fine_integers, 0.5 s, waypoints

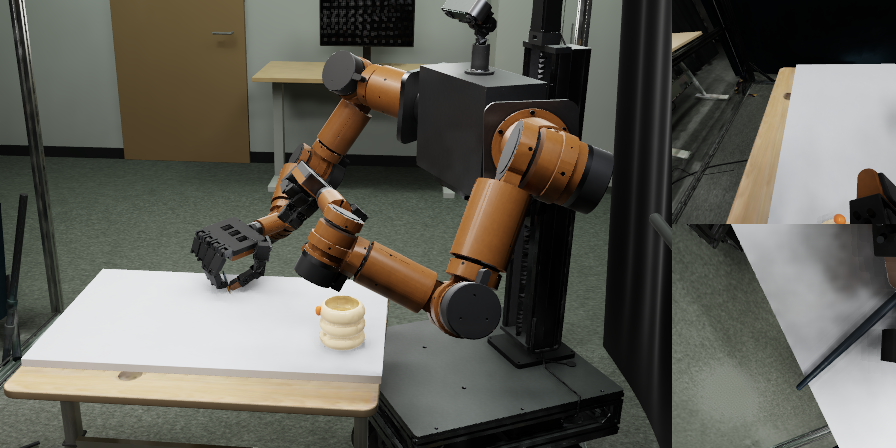R 530 -213 3, 14 3 -99, -99 8 -14, 8, tips -98 -85 137, -84 -94 131, -53 -101 132, -37 -91 42, -19 -109 35. L 418 111 254, 49 -15 -86, 30 -90 33, 91, tips -93 65 156, -133 160 151, -108 180 149, -37 91 42, -19 109 35. Camera 906 1673 879, -32 -88 -34, -94 35 0
52968,-21275,326,-20424,22193,-1188,763,-9840,-8456,13749,-8448,-9387,13070,-5254,-10101,13232,-3745,-9052,4233,-1873,-10880,3524,41760,11087,25403,27523,5558,6812,9100,-9349,6514,15605,-13250,16016,15124,-10791,18005,14916,-3710,9075,4238,-1854,10918,3470

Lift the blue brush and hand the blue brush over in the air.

52735,-23046,188,-19701,22919,-1240,658,-9843,-8461,13743,-8476,-9369,12932,-5245,-10089,13232,-3766,-9066,4197,-1908,-10903,3461,41760,11085,25406,27522,5580,6799,9032,-9343,6523,15598,-13319,16069,15043,-10797,18012,14913,-3720,9084,4228,-1887,10939,3405
